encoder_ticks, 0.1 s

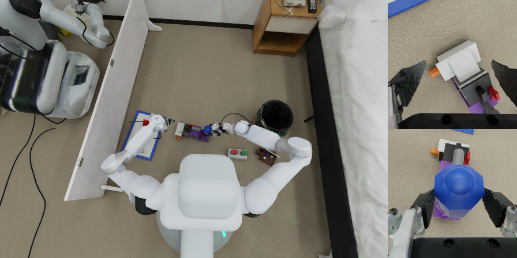R joints 13 42 -83 88 43 1 -22, 464 -64 215, 18 68 -71, 98 -11 15, 58. L joints 28 -45 19 -87 -137 5 -61, 503 228 159, 28 -15 -95, 77 -56 32, 87. Camera 29 30 1491, 32 1 -95, 5 -100 0
2199,2522,1101,3047,2541,2060,1799,58,2369,1531,2263,1053,485,2104,1355,87

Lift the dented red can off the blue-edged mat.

2168,2559,1131,2982,2644,2054,1753,18,2358,1523,2240,1133,494,2097,1321,88
